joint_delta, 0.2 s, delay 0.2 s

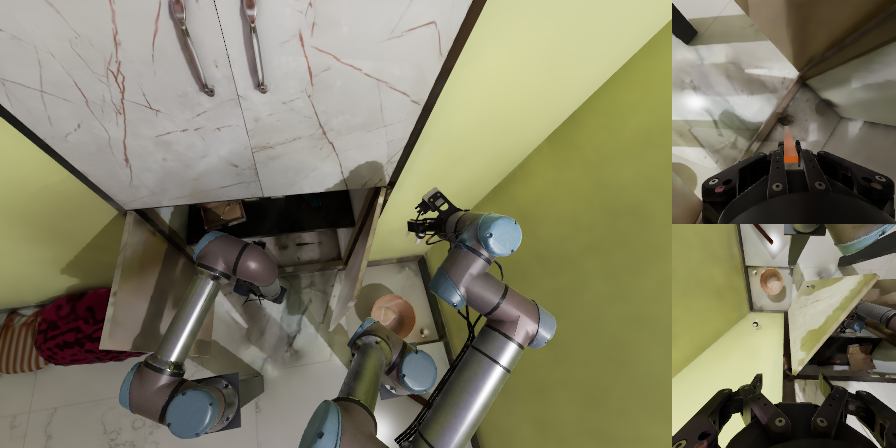R joints 46 -126 110 -95 -70 -41, 380 -366 613, 49 1 -87, -2 100 0, 87. L joints 61 -4 95 -192 -78 26, 588 197 -238, 27 8 -96, 77 59 26, 20. Camera 75 6 1399, 38 -14 -92, -16 -98 9

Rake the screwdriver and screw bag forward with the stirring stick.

R500500500500500500501 L512487521512488533480
